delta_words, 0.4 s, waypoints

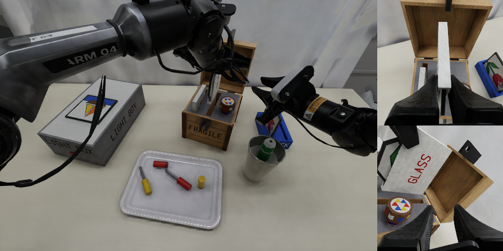R 189 270 394, -50 17 85, 69 -51 51, 25. L 68 230 418, 26 69 67, 93 0 -36, 12. Camera 492, 1 73 68, 100 -1 0

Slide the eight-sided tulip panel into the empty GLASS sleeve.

R near 3 ccw 1 open 1 L right 7 down 13 near 1 tipaway 1 cw 1 close 12
